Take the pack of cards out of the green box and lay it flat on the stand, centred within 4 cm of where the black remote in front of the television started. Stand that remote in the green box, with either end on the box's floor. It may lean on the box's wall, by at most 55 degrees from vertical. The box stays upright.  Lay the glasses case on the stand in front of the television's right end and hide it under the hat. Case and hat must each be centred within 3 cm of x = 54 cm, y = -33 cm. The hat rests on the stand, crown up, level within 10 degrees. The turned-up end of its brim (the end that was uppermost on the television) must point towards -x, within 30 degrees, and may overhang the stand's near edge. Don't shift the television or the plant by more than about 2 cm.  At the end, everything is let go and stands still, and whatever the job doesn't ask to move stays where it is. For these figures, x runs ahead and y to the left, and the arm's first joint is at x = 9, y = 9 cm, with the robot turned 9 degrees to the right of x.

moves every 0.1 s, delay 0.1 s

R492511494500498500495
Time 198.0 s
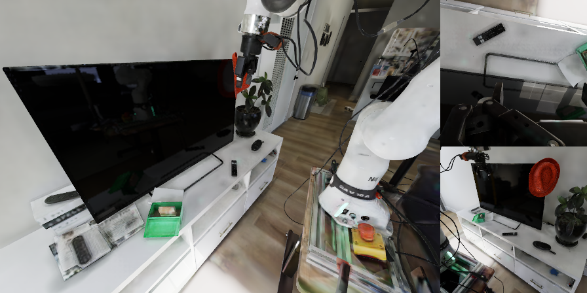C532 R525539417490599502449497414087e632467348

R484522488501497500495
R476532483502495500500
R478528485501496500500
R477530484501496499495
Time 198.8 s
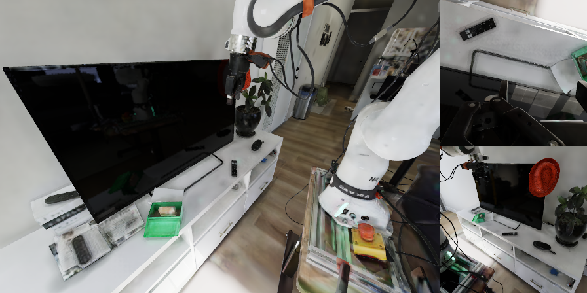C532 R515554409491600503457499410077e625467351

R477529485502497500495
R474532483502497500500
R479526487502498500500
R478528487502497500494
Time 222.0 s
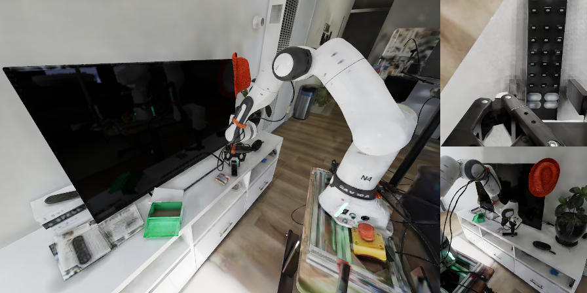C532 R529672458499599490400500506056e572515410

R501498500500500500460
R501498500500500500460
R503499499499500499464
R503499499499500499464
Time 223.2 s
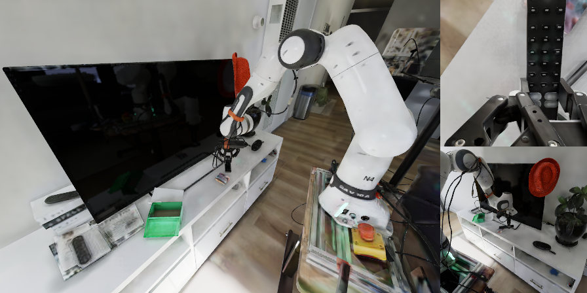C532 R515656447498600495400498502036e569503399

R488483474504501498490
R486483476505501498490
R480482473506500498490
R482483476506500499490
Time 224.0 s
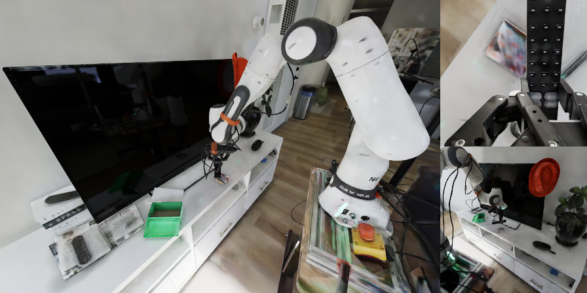C532 R501650431499600501400499500036e563499385

R480483476506500499490
R478482476506500499490
R475481474506500499490
R479483479505500499490
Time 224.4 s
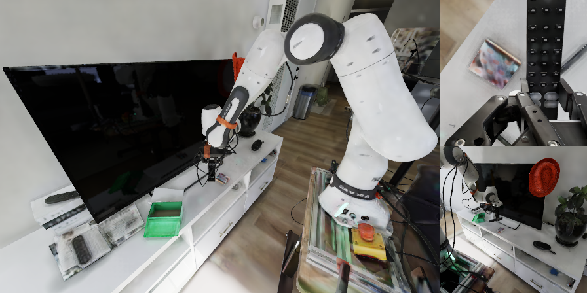C532 R493647422499600505400499499036e560498378

R477483478505500499490
R476483478505500498490
R473482476506501498490
R477483480505501498490
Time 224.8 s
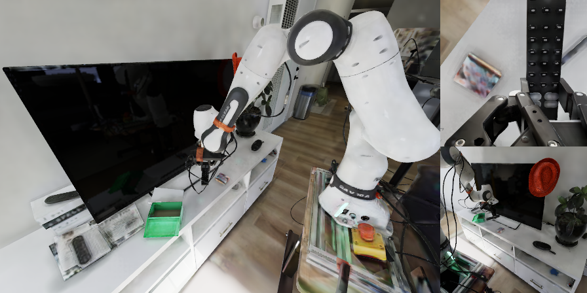C532 R485644414497600509400498497036e559497372

R476484478505501498490
R475484478506500498490
R471484477506500498490
R476487481506501498490
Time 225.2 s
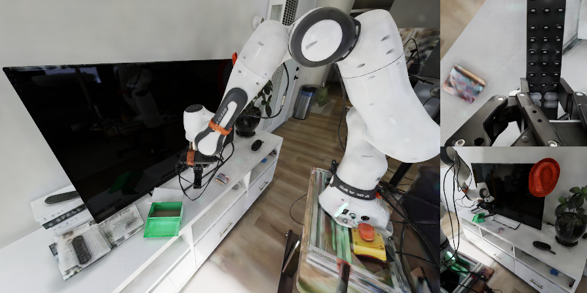C532 R477640405497599512400497496036e557497366

R474490480506501498490
R472493480506501497490
R468495477506500497490
R472496483506501498490
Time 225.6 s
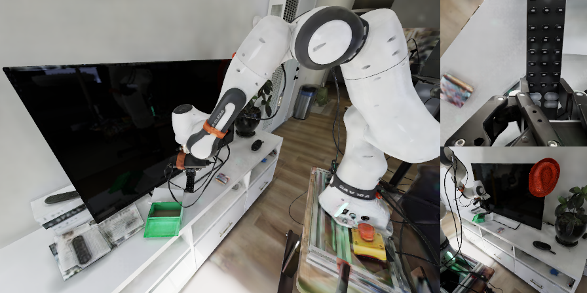C532 R469637396497599515400498495036e556498360

R470498482506501498490
R469500481506501498490
R466500479506501498490
R470501483506501498490
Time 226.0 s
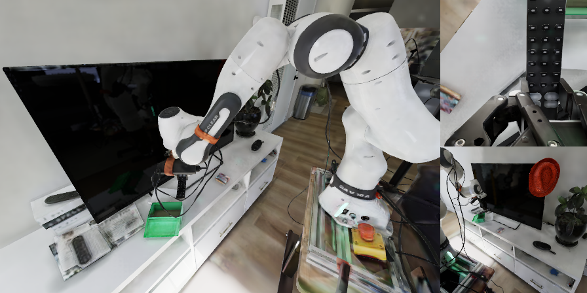C532 R461636388497598518400498494036e553501355

R472501485506501498490
R475501489505501499490
R477501492505501499490
R480501494505501499490
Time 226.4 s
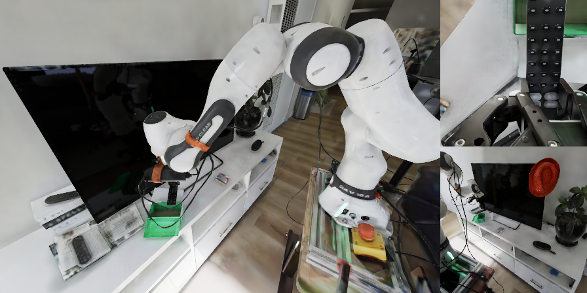C532 R452637380497598519400498493036e550506352

R484500496505501498490
R486500497505502498490
R488500499504502499490
R489499499504502499490
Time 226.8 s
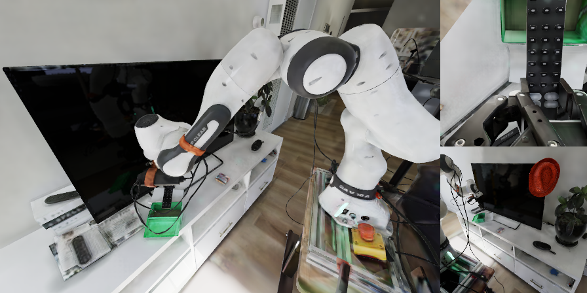C532 R448637377497598521400499493036e548509350

R490499500504501499490
R491499499504501499490
R492499500504501499490
R494499502504502499490
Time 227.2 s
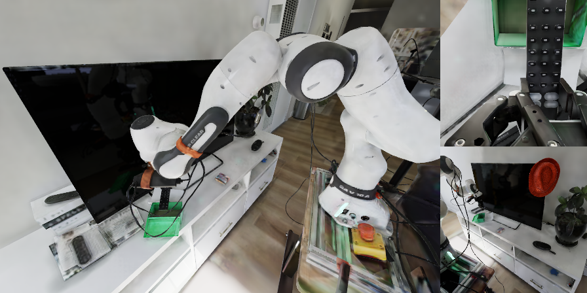C532 R446637375497598521400499492036e547510349

R496499504504502498490
R498499505504502498490
R498498505504502499490
R498498505504502499490
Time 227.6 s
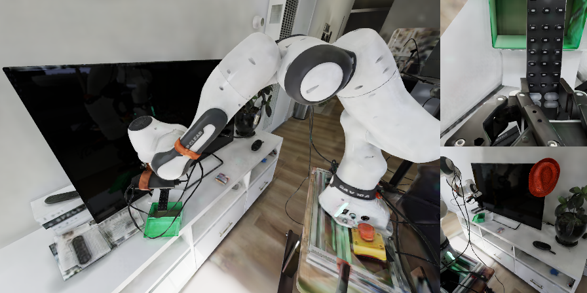C532 R446637375498598522400499493036e547511349

R498498504503501499490
R499499503
hold
hold
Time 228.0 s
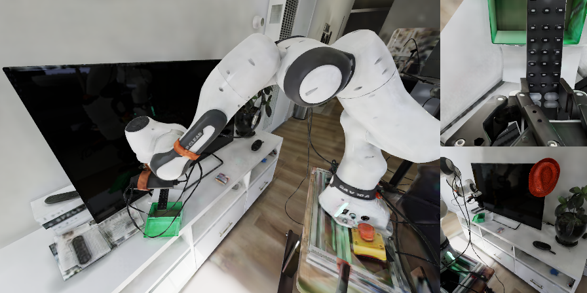C532 R445637376499597524400500494036e546512349

hold
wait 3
R500499500507500501490
R500498501514500501490
R500498500519500501490
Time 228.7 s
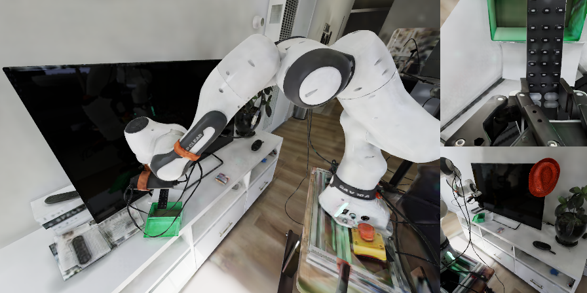C532 R445636377498596528400500494036e546513347

R501500498521500501490
R501500499522500502490
R500500502523500502490
R499501504522500502490
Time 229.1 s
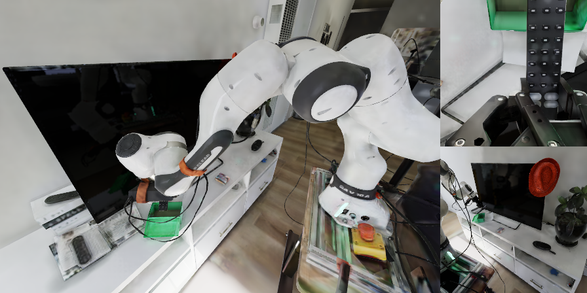C532 R445635376497588548400500494036e547515337

R498503504521500501490
R498511504514500501490
R497518503508500501490
R498524504503500500490
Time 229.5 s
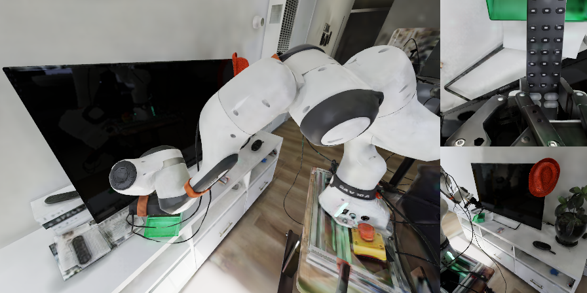C532 R446636376496576564400500494036e547521328

R498526505
R498526503
R498527501
R497521501
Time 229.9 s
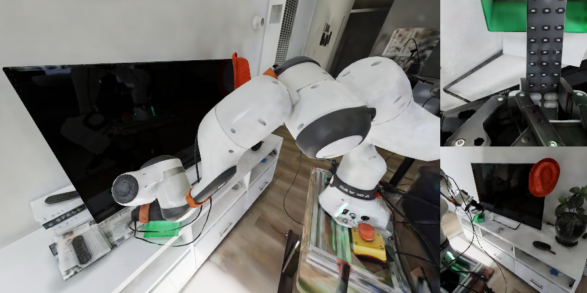C532 R446642376496574567400500494036e545526327

R497520500
R497519499
R498519499497500500490
R498517499497500500490
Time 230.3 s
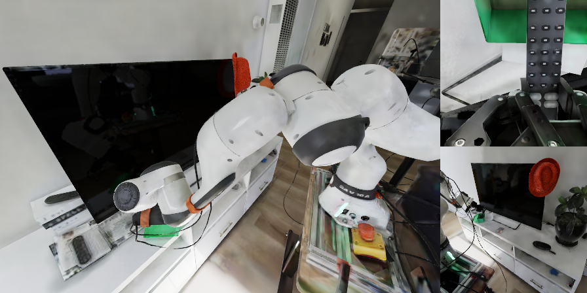C532 R446646376496573568400500494036e545530326

R499516498496500500490
R499516498496500500490
R499517497496500500490
R499518497496500500490
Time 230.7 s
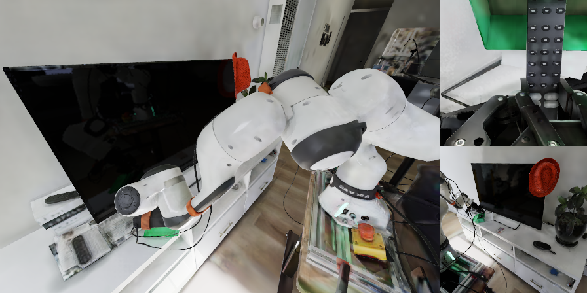C532 R445648376496573569400500494036e544532326

R499518497496500500490
R499515497495500500490
R499513497495500500490
R499511498495500500490
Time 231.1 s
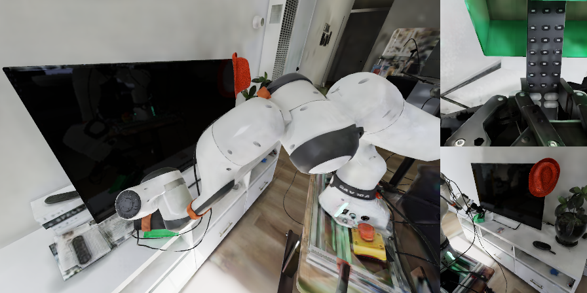C532 R445651376496572569400500494036e544534326

R500510498495500500490
R500510498495500500490
R500510498495500500490
R500509498495500500490
R500507498496500500490
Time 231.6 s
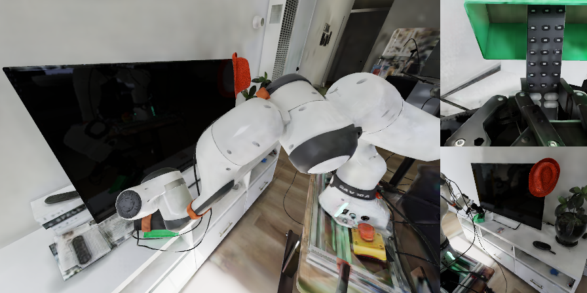C532 R445652375496573568400500494036e544534326

R500504498
R500501498
R501501497
R501501498
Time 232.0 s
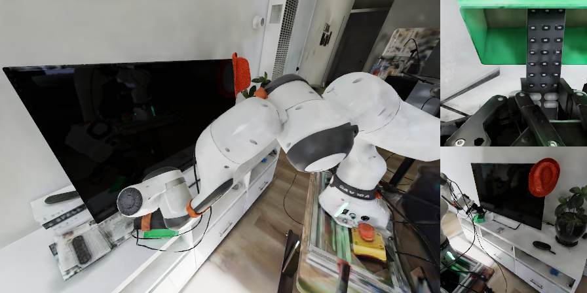C532 R445653376496575566400499494036e543534328

R502500498
R502500499
R502500499
R502500499
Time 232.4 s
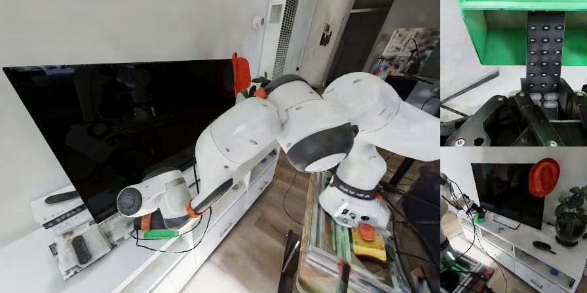C532 R445653375495575566400500493036e543534328

R502500499
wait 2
R502500500500501500514
R502500500500501500514
R502501500500501500514
R501500501500500500507
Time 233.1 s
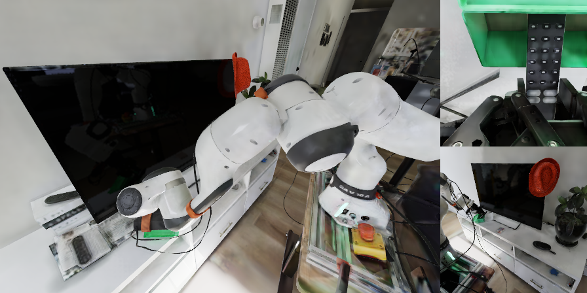C532 R445653374496576565400500494047e543534328

R501483501
R501467500
R505455501500499499500
R511448503499497498500
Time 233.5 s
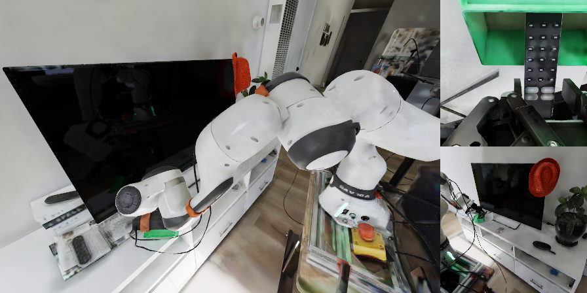C532 R444651374495576564400499493050e544532328

R524454513497493496500
R535463522495489494500
R539473526494487494500
R544482530492485494500
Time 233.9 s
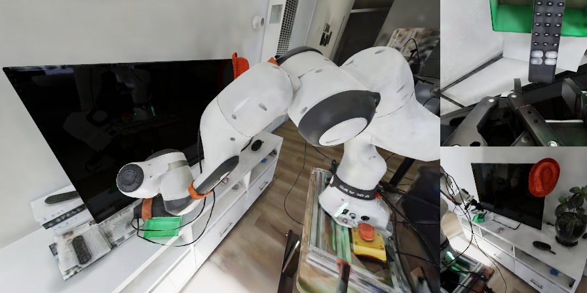C532 R449639377494580560401503486050e548517331

R545487531490484494500
R542490529490485494500
R542495529490485494507
R541499527489484494507
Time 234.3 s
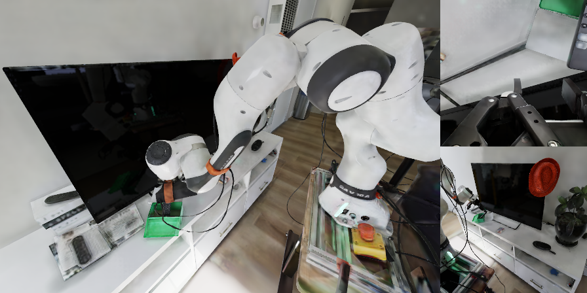C532 R459637386491585552404507473051e551507337

R538502523489485495505
R537505524489485495505
R537507526489484495505
R534508525490485495500
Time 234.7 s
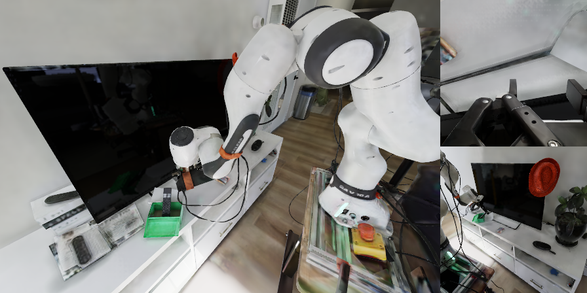C532 R469640393490591540410509458061e554500347

R535509527490485495506
R535510528490484494506
R533509526490485495500
R534510527490485495505
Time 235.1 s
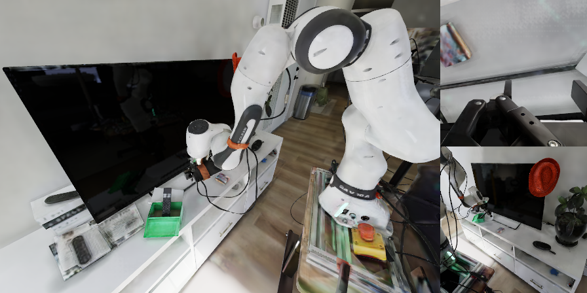C532 R480645402491596527419509442069e556497361

R535511528490485495505
R533511526490486495500
R534512527490486495506
R535513528489486495506
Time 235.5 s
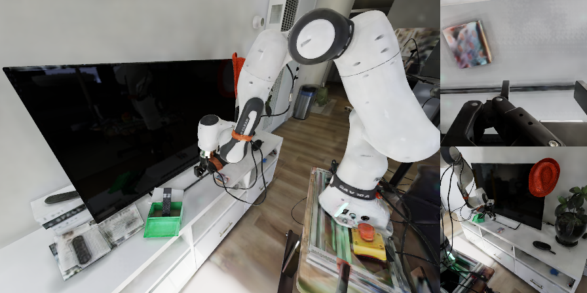C532 R489649409493598517428507431074e560497374

R533513526490487495500
R534517527491488495505
R534520526492489494505
R532523522492491494500
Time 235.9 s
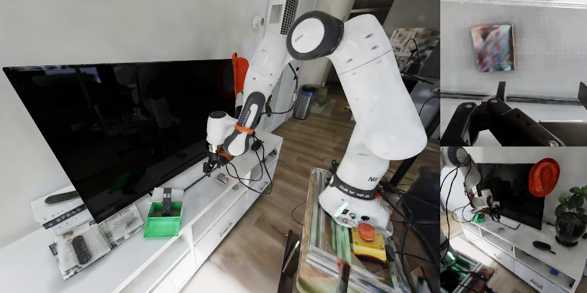C532 R498652418495600507439502420083e565497387

R524520515494494495500
R518520513496497496500
R514520511498499496500
R512520510499500497500
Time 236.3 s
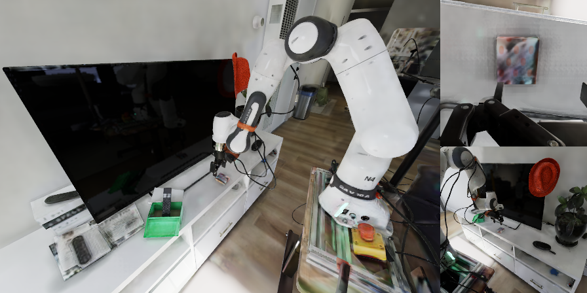C532 R505656422497600501446500416085e568499394

R510519511
R509518512
R507517514500500498500
R507516515
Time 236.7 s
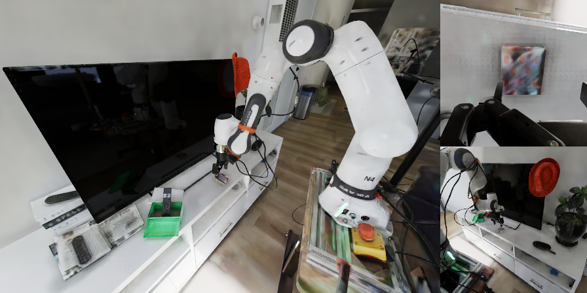C532 R508659422499600500446499416085e568501396

R506516515
R507516515
R506515514
R504513513
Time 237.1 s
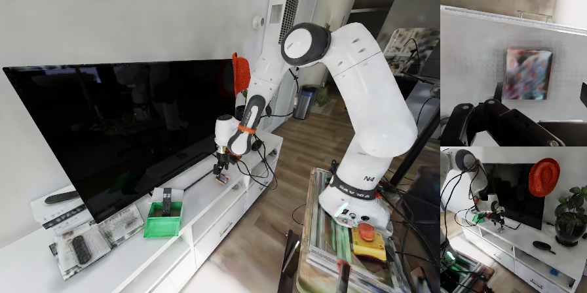C532 R509661424500600499447499415085e568502397

R503511512
R502510512
R502509512
R502509512
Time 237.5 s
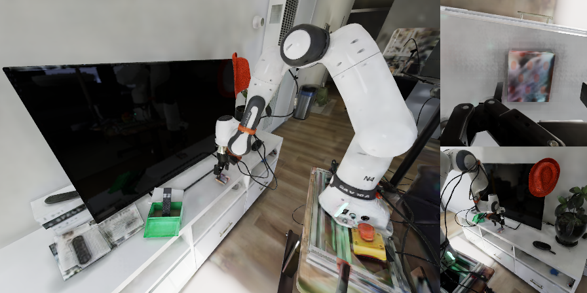C532 R510662424500600499447499415085e568503398

R502508510
R501507506
R500504502
hold
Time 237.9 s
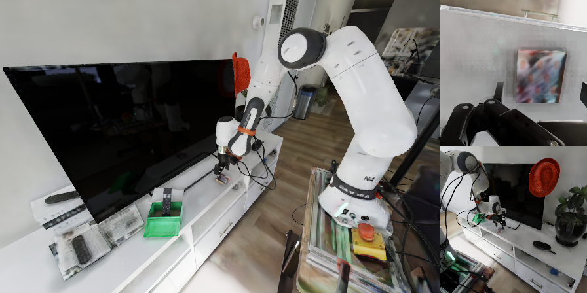C532 R510664427500600500446500416085e567505399

hold
R499498499
R500498499
R500498500
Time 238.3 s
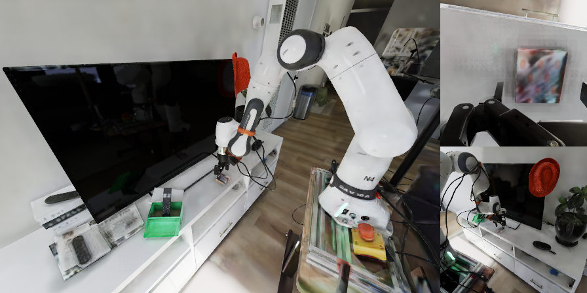C532 R510664427500600500447500415085e567505399

R501498500
R501498500
R501498500
R501498500
R501498499
R501504499
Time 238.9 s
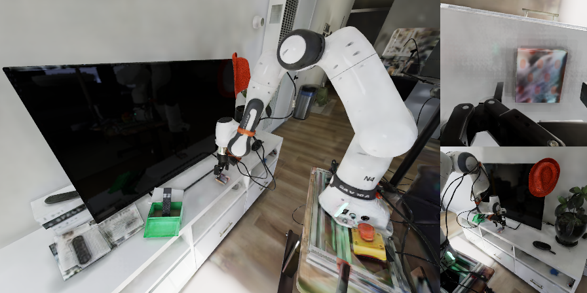C532 R510665427500600500446500416085e567505399

R501510499499501500500
R501515499
R501518499
R499519499500501500500
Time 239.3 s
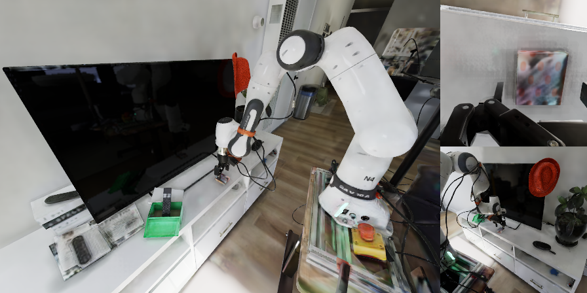C532 R511666427501600500446500416085e566506399

R498516500
R496515500
R496515500500501501500
R497515500
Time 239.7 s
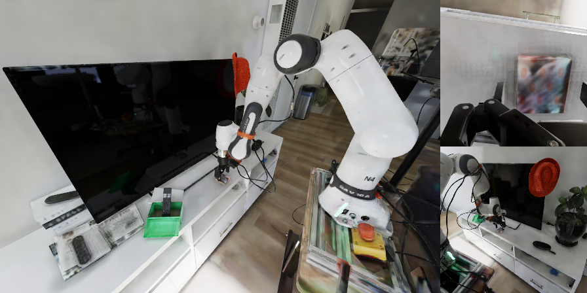C532 R511669426501600500445501416085e565508399

R497516500
R498514500
R497511501
R497509501
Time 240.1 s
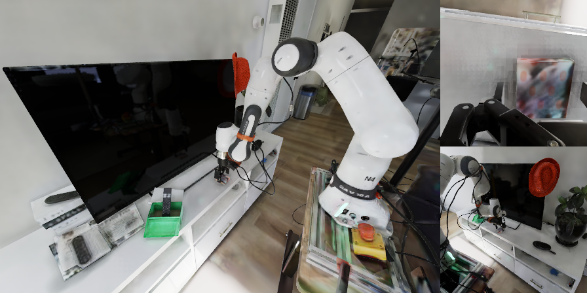C532 R511671426501600500445501417085e564510399

R497507501
R497506500
R498506500
R498506500
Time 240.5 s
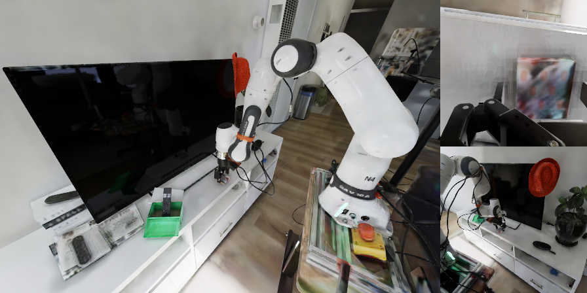C532 R511672426501600500445501417085e563511400

R499505500
R499503500
hold
hold
